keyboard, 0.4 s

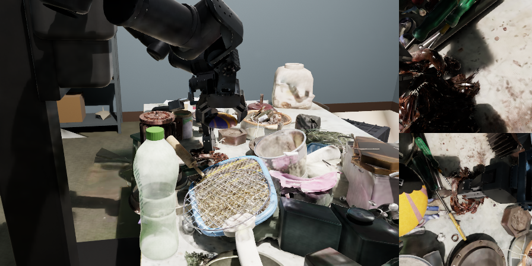R 58 273 844, 0 86 50, 100 0 0, 87. L 36 413 996, 8 91 -40, 33 35 88, 15. Camera 476, 0 34 94, 100 -1 0

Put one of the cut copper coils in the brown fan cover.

R> x41 L> f1 x9
